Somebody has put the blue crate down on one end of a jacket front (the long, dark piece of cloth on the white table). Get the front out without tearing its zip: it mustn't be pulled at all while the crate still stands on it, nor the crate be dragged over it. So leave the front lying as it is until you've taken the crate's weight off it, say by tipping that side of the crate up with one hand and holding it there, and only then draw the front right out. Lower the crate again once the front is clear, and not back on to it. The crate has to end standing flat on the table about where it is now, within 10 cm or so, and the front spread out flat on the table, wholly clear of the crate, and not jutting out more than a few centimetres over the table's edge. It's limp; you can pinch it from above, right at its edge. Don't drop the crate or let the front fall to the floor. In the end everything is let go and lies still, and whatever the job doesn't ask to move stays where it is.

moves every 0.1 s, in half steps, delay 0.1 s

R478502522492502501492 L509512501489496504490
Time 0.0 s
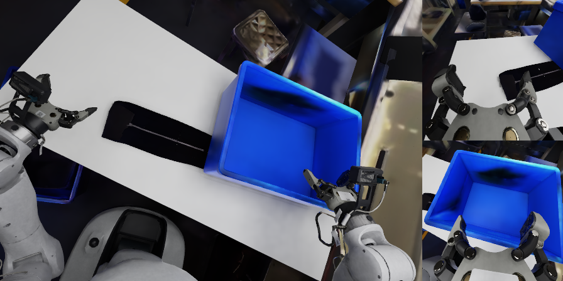C570 R623631260503557582600501496121e630648153 L459663312554526580583498445121e437690198

R459506542484504502492 L517524500478492509490
R467498535487504499494e518438540 L521514498484496509493
R464492538487504501490e507462566 L521512498484496509488
R460496544483506500491 L520522501478492511489e467492526
R457494543488502503495 L520512501484496509493e457490522
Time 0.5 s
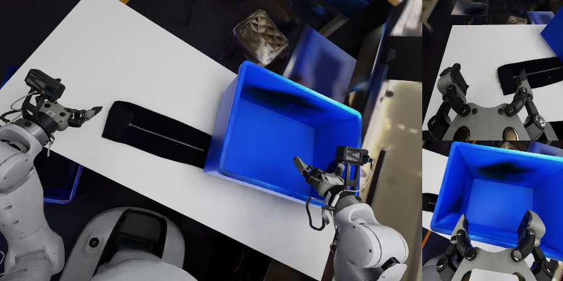C570 R615634268505567574600502491108e632639163 L462669312546543577587494451105e437690202

R453492545490500502491 L517520500483498511488
R454500547484504502492 L517526500477494512489
R462500539486502502494 L518518501481496507493e463484532
R464494540487504501490 L518516501483496507488e449480534
R456500546484506502491 L513530499477492513489
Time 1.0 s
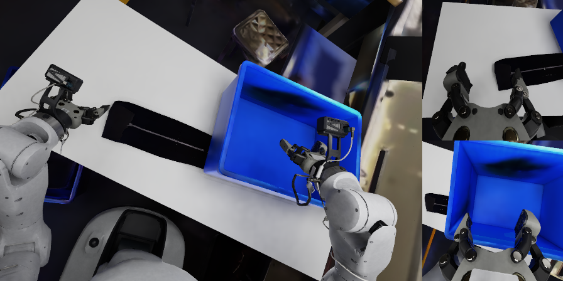C570 R604635279505576565599504488096e631628180 L466674312539560570590493457089e429686210

R460500540487502499494 L515522500482496509493
R460498540487502499491 L518518501482496509488e443464545
R456504546482504503492 L515528500476492510489e396432559
R462502539486504502494 L507524501482496514493
R462502539487504501490 L505524502484496513488
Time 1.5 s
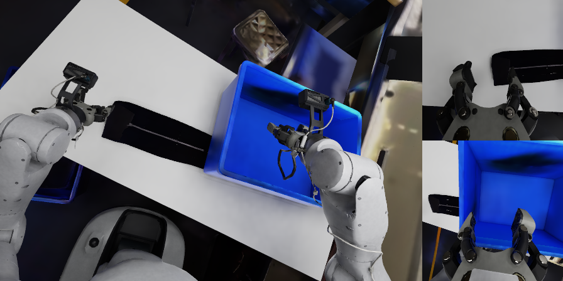C570 R594636289505585553599504484082e624615193 L470681311529575559593492464071e415677221

R453508545484506502491 L511528500477494512489
R459506538486504502495 L504524500481496512493e453428554
R460506540485504500492 L501522504484494513489
R457510548481504501492e428454557 L509530501478492511490
R460508540486502502494 L505522502482494509494
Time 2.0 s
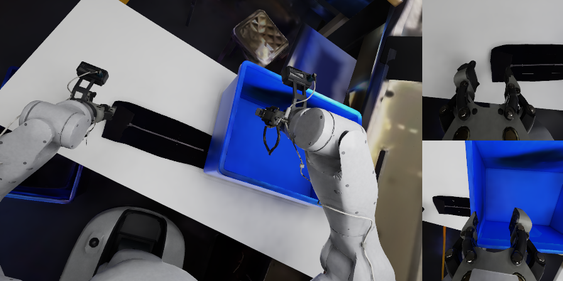C570 R584639299505591540598503480069e612605206 L472688311520587546595494471055e406662233

R464506538489504500500 L500520504482496509500e494442543
R463512536486506502500 L501524502480494510500
R462514535486504502500 L498522505483494511500
R477506522493502499500 L501510504491496506500
R485510517493502499500 L500508504493496505500
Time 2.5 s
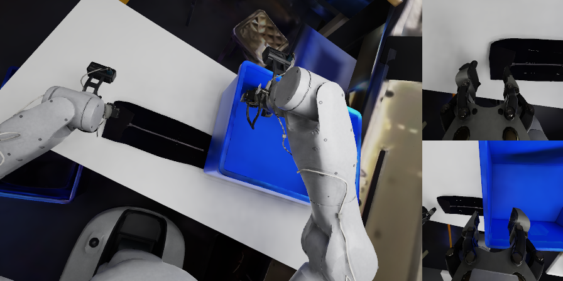C570 R575642308505595529597502477066e595599217 L473694311511594532597497476051e406650243

R486514514492502501500e454490519 L499512503491496504500e504472520
R489514515494504500500 L498512501491496504500
R493510514495504498500 L495506504493496505500
R490510508 L499506503493498505500
R492510507496500500500 L503506501
